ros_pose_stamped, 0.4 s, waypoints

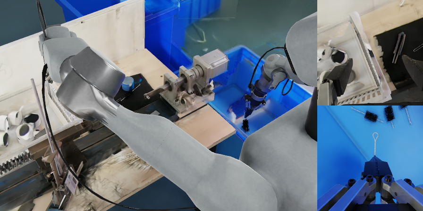R 487 -421 -159, 11 20 -97, -60 -77 -22, 1. L 750 248 214, 47 -11 -88, -32 -95 -5, 74. Camera -205 541 1077, 56 -40 -72, -58 -81 0
right_pose: {position: {x: 0.4873, y: -0.4209, z: -0.1592}, orientation: {x: -0.939, y: 0.324, z: -0.021, w: 0.112}}
right_gripper: {position: 0.0013}
left_pose: {position: {x: 0.7495, y: 0.2481, z: 0.2138}, orientation: {x: 0.955, y: -0.163, z: 0.248, w: 0.016}}
left_gripper: {position: 0.0744}

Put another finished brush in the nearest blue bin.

right_pose: {position: {x: 0.4430, y: -0.4226, z: -0.2779}, orientation: {x: -0.960, y: 0.265, z: -0.008, w: 0.087}}
right_gripper: {position: 0.0000}
left_pose: {position: {x: 0.7498, y: 0.2484, z: 0.2137}, orientation: {x: 0.955, y: -0.163, z: 0.248, w: 0.016}}
left_gripper: {position: 0.0747}
